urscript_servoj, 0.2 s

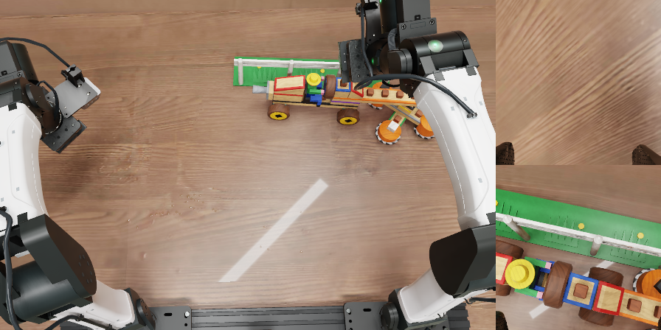R joints 9 101 101 -57 -2 0, 452 -176 253, 57 9 -82, 17 -99 1, 70. L joints 20 99 85 -55 -2 64, 373 391 165, 33 14 -93, -64 -70 -33, 58. Camera 20 38 903, 33 -1 -94, -2 -100 0
servoj([0.1573, 1.7693, 1.7712, -0.9969, -0.0367, -0.0033]) # right
rq_move(63) # right
servoj([0.3409, 1.7246, 1.4758, -0.9661, -0.0340, 1.1153]) # left
rq_move(97) # left

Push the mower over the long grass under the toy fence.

servoj([0.1620, 1.7879, 1.7865, -1.0012, -0.0450, -0.0113]) # right
